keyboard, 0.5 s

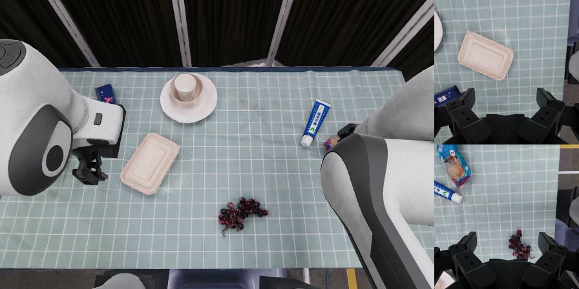R 263 561 154, 0 100 -1, -5 -1 -100, 85. L -242 570 190, 1 100 -1, -4 -1 -100, 85. Camera 867, 0 93 36, 100 0 0

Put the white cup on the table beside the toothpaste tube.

R> a68 f21 w65 i1 q2
